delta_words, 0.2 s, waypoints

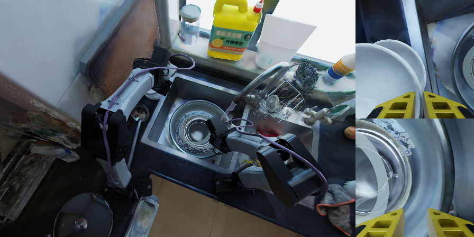R 189 819 204, 12 97 22, 80 4 -60, 21. L -79 666 417, 5 93 35, 85 15 -51, 7. Camera 969, -1 93 37, 100 1 0

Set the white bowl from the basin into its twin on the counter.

R left 21 down 12 away 22 tipaway 1 cw 3 tipleft 3 close 1 L right 4 down 18 away 5 cw 1 tipright 2 close 7
